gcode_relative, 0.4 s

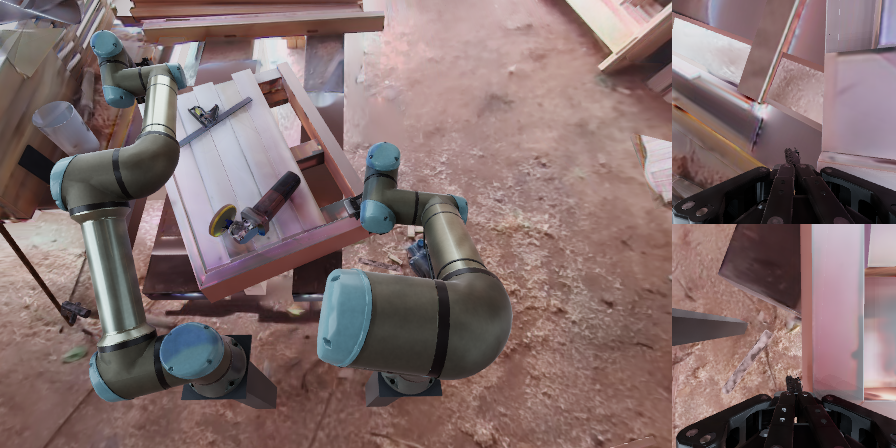R 360 -173 87, -3 -1 -100, 92 38 -3, 1. L 896 612 97, 36 14 -92, -84 -38 -39, 0. Camera -174 -48 1048, 50 -2 -87, -1 -100 1

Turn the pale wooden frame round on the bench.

T1 G91 G1 X9.8 Y-0.1 Z0.1 A0.1 B-0.5 C0.8 S0.1
T2 G91 G1 X-8.0 Y0.2 Z-2.1 A-0.1 B0.2 C0.5 S0.2
